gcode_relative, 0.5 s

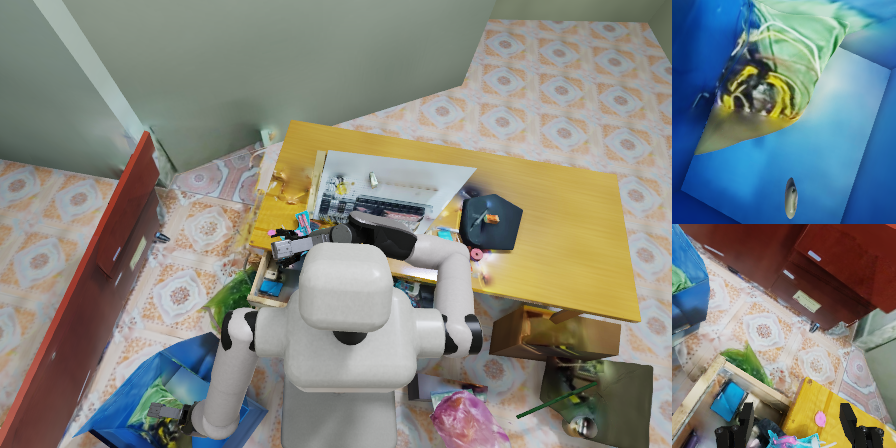R 268 194 836, 11 76 -64, 89 20 40, 69. L -172 519 268, -5 23 -97, 99 -12 -8, 46. Camera -155 39 1829, 45 -1 -89, 1 -100 2

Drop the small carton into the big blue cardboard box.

T1 G91 G1 X0.0 Y0.0 Z0.0 A0.0 B0.0 C0.0 S70.4
T2 G91 G1 X2.0 Y0.1 Z0.1 A0.0 B-0.2 C0.0 S70.4
